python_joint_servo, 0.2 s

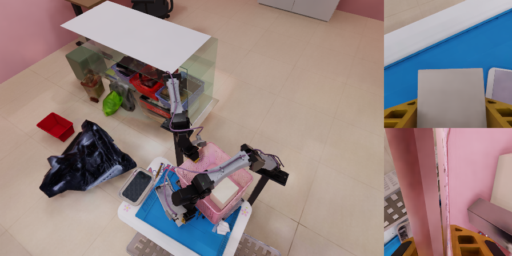R joints 40 74 47 -28 -20 -115, 210 -57 123, 18 61 -77, 25 73 64, 2. L joints -33 133 121 -49 -4 -9, 484 16 110, 45 -20 -87, -38 -93 2, 45. Camera 719 213 1182, -52 -30 -80, -49 87 0
right.servo_j([0.703, 1.292, 0.818, -0.487, -0.353, -2.006])
right.gripper.move(0.002)
left.servo_j([-0.568, 2.319, 2.116, -0.862, -0.074, -0.164])
left.gripper.move(0.045)

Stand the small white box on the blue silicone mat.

right.gripper.move(0.000)
left.servo_j([-0.572, 2.318, 2.080, -0.763, -0.131, -0.185])
left.gripper.move(0.039)
